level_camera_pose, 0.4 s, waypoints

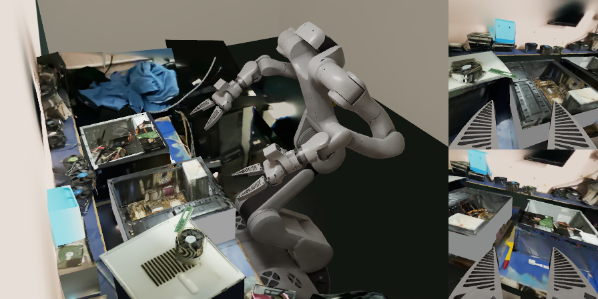R -112 1101 1841, -73 53 -43, -58 -13 81, 106. L 51 1068 1322, -87 49 -6, -11 -7 99, 108. Camera 1343, 0 56 83, 100 0 0
R472775710427553457442487581106 L513767581413549494489493599108

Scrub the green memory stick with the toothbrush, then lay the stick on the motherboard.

R464782715441566454426478563094 L504766578421561511521510597099
